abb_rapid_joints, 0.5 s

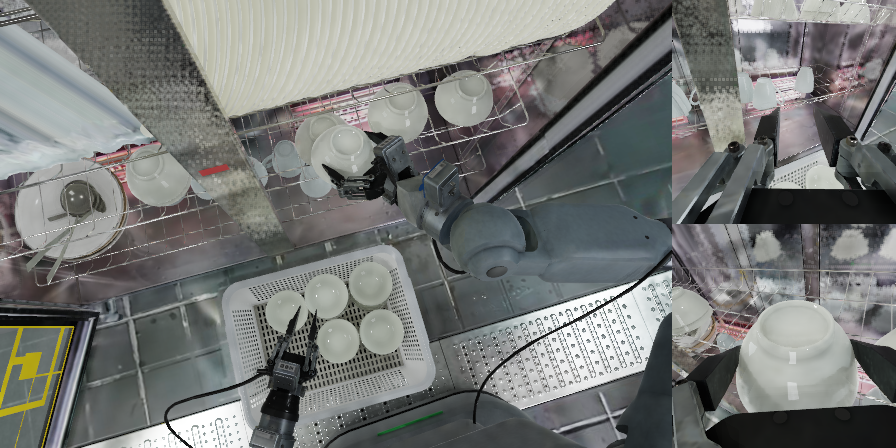R joints 15 42 -46 122 110 -19 52, 573 -13 595, 80 40 -44, 40 -91 -11, 95. L joints 115 -70 -43 -135 -22 4 27, 338 139 436, 83 -53 -17, -52 -85 8, 31. Camera 296 95 1318, 21 -7 -98, -32 -95 0
T_ROB_R: MoveAbsJ [15.3,41.9,-46.1,121.5,110.0,-19.3,52.2], vmax, fine, tool0;
T_ROB_R: g_MoveTo 95.4;
T_ROB_L: MoveAbsJ [114.6,-69.9,-43.2,-135.2,-21.8,4.2,26.9], vmax, fine, tool0;
T_ROB_L: g_MoveTo 30.6;

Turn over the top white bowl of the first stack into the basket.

T_ROB_R: MoveAbsJ [9.7,32.0,-41.1,135.0,115.9,-11.2,52.3], vmax, fine, tool0;
T_ROB_R: g_MoveTo 54.3;
T_ROB_L: MoveAbsJ [110.3,-69.5,-38.0,-132.1,-20.7,-0.9,27.7], vmax, fine, tool0;
T_ROB_L: g_MoveTo 30.3;
